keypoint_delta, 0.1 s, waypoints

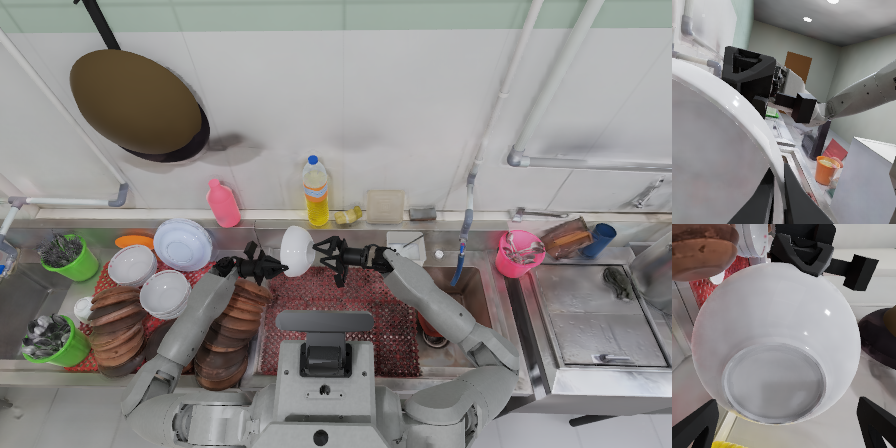R -72 1053 610, -95 22 22, -21 -98 5, 87. L -181 1058 566, 97 -24 -10, -16 -22 -96, 6. Camera 1651, -2 82 57, 100 2 0

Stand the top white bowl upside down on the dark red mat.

R496505504500503500500493500 L500499501500503505498500493
